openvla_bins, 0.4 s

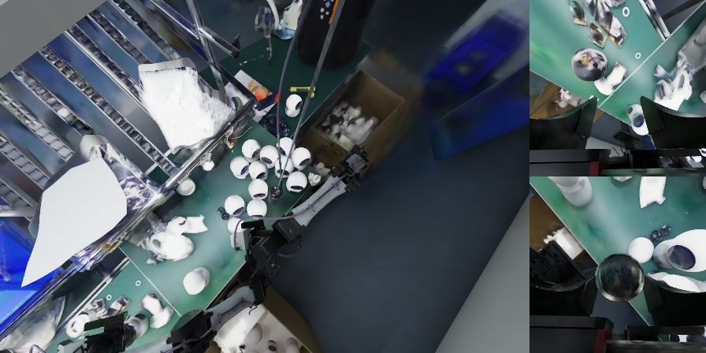R -57 252 842, -70 27 66, -15 -96 23, 81. L -480 513 710, -40 12 91, -4 -99 12, 86. Camera 1114, 0 -23 -97

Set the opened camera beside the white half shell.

129 128 135 129 129 128 166 128 128 128 128 128 128 255
